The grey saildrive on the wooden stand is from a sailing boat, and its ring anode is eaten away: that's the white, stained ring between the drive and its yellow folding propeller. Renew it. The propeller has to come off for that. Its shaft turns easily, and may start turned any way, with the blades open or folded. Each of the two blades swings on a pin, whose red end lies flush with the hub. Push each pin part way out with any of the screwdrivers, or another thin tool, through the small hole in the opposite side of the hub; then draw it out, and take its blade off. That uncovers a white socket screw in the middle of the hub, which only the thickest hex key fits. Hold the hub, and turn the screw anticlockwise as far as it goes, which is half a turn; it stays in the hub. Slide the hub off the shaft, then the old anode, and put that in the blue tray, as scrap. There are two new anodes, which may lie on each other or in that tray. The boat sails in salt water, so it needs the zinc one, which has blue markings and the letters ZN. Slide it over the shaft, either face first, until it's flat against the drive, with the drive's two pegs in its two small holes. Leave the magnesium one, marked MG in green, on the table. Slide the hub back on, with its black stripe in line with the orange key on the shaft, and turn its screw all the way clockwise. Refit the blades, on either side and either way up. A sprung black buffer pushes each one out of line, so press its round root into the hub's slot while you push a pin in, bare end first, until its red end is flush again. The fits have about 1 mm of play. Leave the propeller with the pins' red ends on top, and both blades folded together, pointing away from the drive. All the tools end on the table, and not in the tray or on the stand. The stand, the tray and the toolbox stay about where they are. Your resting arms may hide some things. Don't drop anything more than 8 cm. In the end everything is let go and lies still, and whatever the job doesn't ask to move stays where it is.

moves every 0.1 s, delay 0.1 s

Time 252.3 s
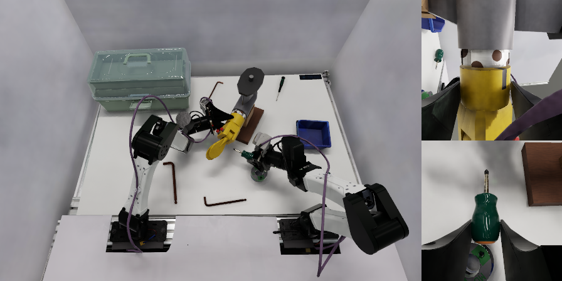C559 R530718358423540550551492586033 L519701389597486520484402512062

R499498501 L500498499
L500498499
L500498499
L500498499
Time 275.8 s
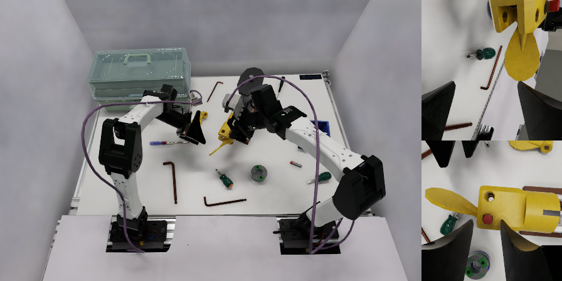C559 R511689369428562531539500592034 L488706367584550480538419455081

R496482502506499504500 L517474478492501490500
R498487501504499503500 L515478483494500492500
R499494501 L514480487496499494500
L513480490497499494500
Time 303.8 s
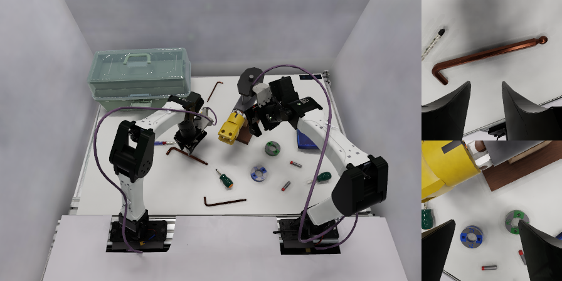C559 R536693379461578549583507555081 L470726370510600499569492428040

R492483506501532509500 L504489499506526484500
R492482507502532509500 L505490499506526484500
R492479509503532509500 L505491499506526484500
R492477510504532509500 L505490498506526484500
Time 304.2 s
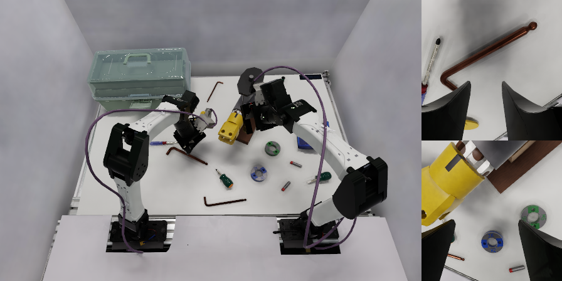C559 R532692379470577556594513531081 L471725370521598498548488413040

R492475511505532510500 L505489498506526483500
R493478510504533509500 L505489497506526483500
R494482509503533508500 L505489496505526483500
R495485509502533508500 L505489495505526483500
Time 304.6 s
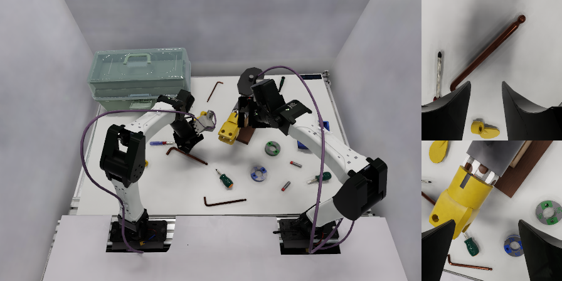C559 R527685381479572566597522506081 L472723371532595496524487404040

R496492508500533507500 L506488494505526483500
R498497507498533506500 L505487492504526483500
R498498506497533505500 L505487491504526483500
R499504506498530504500 L505486491504526483500
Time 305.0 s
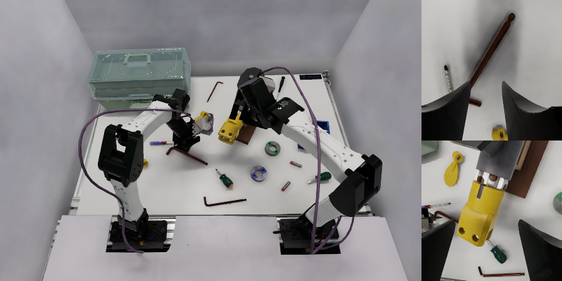C559 R523681383491571570593531480081 L472722371541591490499490401040

R500511507498527502500 L506485492504526483500
R501527509498520500500 L507484493504526483500
R500536512499515498500 L507485494503526483500
R502529510500510498500 L507491493502525484500
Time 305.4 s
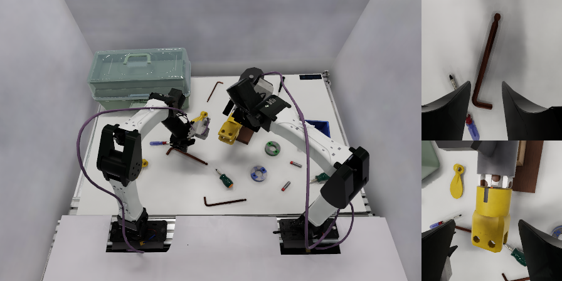C559 R520684385501572569586535462081 L473718371548586484474497404040

R504522507501507497500 L507499491500523485500
R505513505501504497500 L510512487499518487500
R505509505501503497500 L513521487498514489500
R506510503500503496500 L511518489498508491500
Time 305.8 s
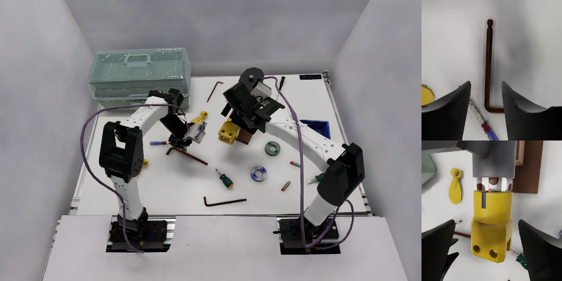C559 R520687386503571570584536460081 L475720370552582476455503411040

R506511502500503496500 L508514489497504493500
R504518504499502496500 L506508491497502494500
R500524506499501497500 L506504492497501495500
R498519505 L506504492496500495500
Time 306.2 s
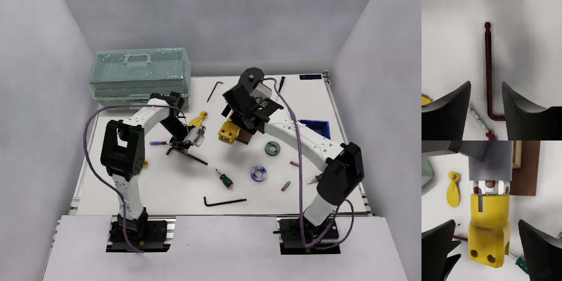C559 R521691387506572569584534458081 L475723369552581474451504413040

R496516506 L505504492496499496500
R496511506 L504503492496499497500
R496511507 L503503494497499498500
R496512505 L502501497
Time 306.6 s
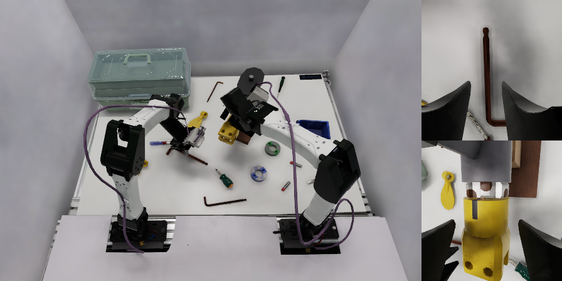C559 R520696388507572569584533458081 L476723368555579472452503413040

R497512505
R497510504
R498509504
R497509504
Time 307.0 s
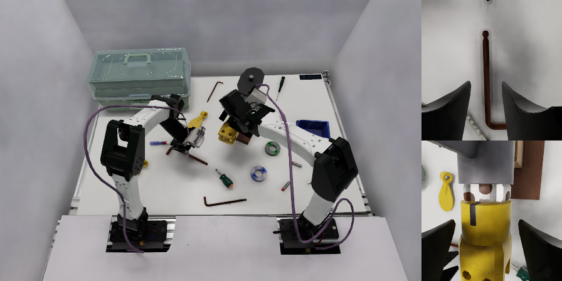C559 R519699389507572570584533458081 L477723367556578472452503412040

R498507503
R499504502
R501502500
hold
